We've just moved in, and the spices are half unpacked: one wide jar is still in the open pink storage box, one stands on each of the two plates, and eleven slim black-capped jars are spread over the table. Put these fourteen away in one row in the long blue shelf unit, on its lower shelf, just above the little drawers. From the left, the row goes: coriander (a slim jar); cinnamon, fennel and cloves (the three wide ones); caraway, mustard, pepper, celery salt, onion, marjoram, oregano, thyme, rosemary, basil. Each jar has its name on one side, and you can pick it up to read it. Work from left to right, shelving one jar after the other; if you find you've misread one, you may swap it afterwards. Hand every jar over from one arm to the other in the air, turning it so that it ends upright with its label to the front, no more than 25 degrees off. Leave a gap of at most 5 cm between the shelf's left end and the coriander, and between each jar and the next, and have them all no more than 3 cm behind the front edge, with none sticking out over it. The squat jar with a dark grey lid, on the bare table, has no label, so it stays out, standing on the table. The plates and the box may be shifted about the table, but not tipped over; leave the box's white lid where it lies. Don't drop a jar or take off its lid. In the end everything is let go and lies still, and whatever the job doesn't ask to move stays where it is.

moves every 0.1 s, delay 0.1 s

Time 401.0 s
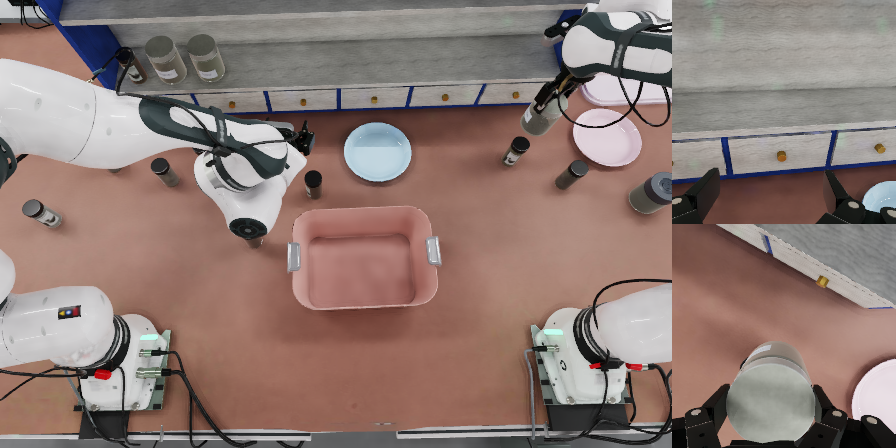C570 R620710405496600499583503555072e635592297 L471714398512539591599497488086e385602312

R463485488501481496490 L532494492499502504500
R465485489501482496490 L531494492499502504500
R464485490501481496490 L531494492499502503500
R463484491501481496490 L531494492499502503500
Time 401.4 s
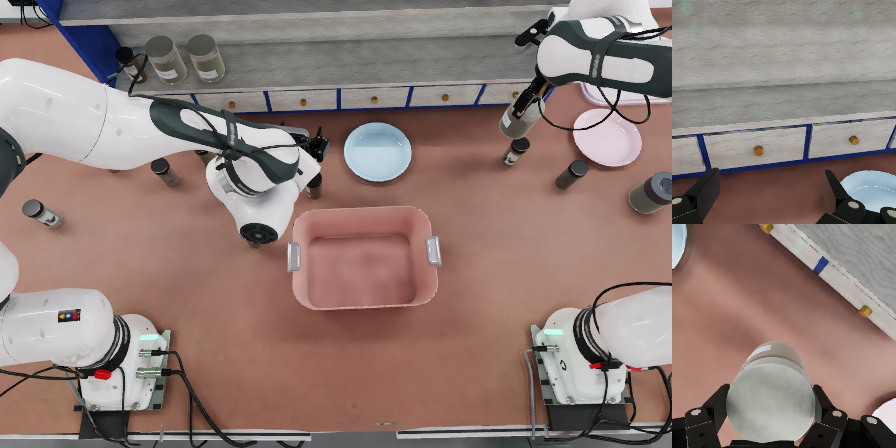C570 R606709402496600499572503570072e633592297 L480714394517540590599497483086e387603315

R465483493502482496490 L530494493499501504500
R464483495502482496490 L531494492499501504500
R462483497502481496490 L532494492499502504500
R464484498502482496490 L531495492499502503500
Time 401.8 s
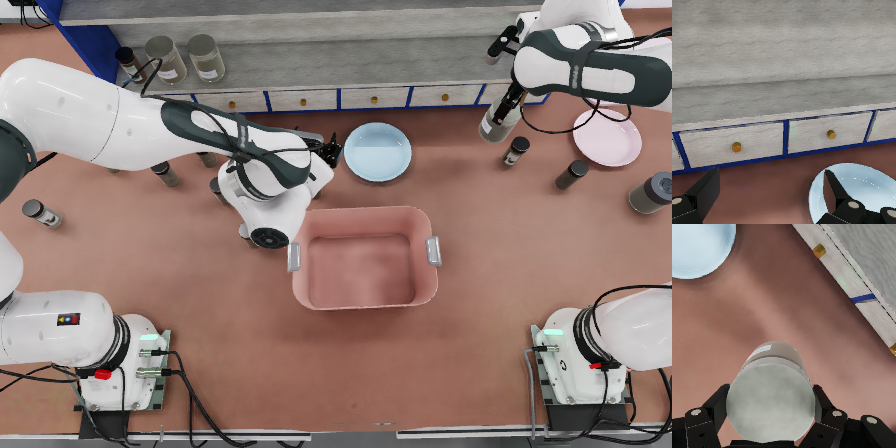C570 R593709399496600499558503582072e631592296 L489713390520541589598497479086e389605317

R462485499501481496490 L531495492499502504500
R461486500501481495490 L532495492499502504500
R462488502501482495490 L531495492499502504500
R461490503501482495490 L532495491499502504500
